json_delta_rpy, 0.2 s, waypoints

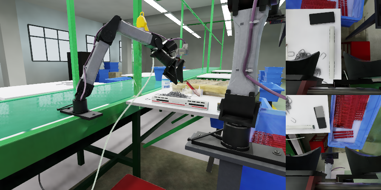R 280 -363 298, 46 -2 -89, -2 -100 1, 87. L 351 -34 135, -2 -78 -62, -100 1 1, 86. Camera -467 -307 226, 84 51 -19, 52 -86 0

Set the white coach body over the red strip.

{"done": true}
